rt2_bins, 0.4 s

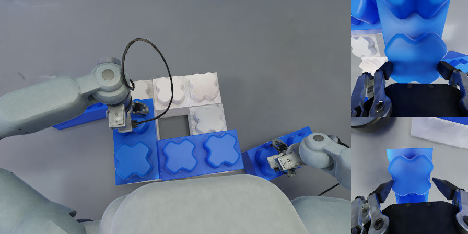R 152 -393 206, 1 1 -100, 96 28 1, 101. L 334 154 374, -2 0 -100, -2 100 0, 91. Camera 109 18 1205, 25 -2 -97, -9 -100 0

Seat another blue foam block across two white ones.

0 128 128 118 128 128 128 0 128 128 115 128 128 128 103
